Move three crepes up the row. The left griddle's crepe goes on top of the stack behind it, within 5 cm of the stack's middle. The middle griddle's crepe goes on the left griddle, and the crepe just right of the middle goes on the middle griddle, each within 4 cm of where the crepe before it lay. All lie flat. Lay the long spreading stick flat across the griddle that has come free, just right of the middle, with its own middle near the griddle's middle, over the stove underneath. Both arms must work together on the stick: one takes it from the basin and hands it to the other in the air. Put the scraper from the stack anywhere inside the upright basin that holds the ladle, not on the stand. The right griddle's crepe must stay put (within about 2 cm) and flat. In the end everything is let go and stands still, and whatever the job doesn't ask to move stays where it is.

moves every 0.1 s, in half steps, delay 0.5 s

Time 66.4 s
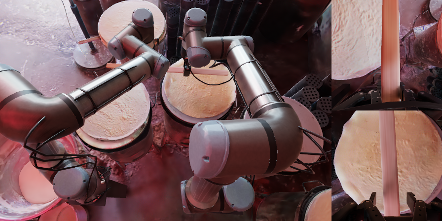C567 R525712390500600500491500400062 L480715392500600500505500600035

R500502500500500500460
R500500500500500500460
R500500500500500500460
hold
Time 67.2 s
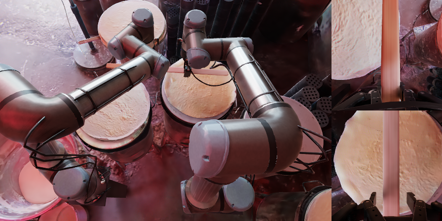C567 R525713390500600500494500400056 L480715392500600500505500600035

R501500498500500500468
hold
hold
hold
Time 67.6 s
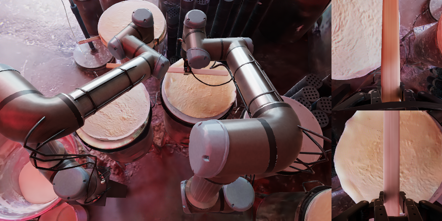C567 R525713390500600500494500400033 L480715392500600500505500600035

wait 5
L500500500500500500527
L500498500500500500527
L489460509500498500527
L476420517500496500527
L449394536500488500524
L424382554500482500508
L406382567500478500500
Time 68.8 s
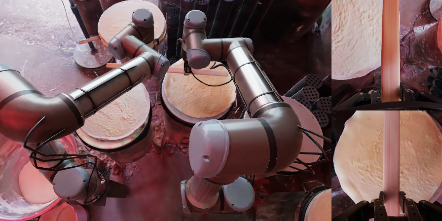C567 R525714390500600500494500400032 L480715392500600500505500600035

L392384575500474500500
L414412559500480500500
L439442540500486500500
L466472523500492500500
